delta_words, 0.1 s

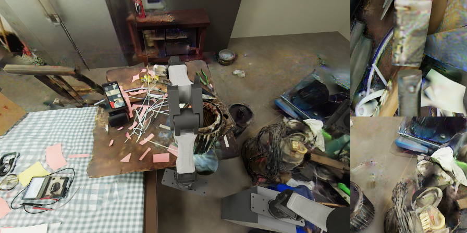R 596 517 281, 45 66 60, 80 -1 -60, 47. L -13 642 555, 18 94 30, -11 32 -94, 15. Camera 728, -1 84 54, 100 1 0

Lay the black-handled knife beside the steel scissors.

R right 0 tipaway 0 close 1 L right 30 down 8 away 43 tipaway 7 cw 14 tipleft 2 close 15
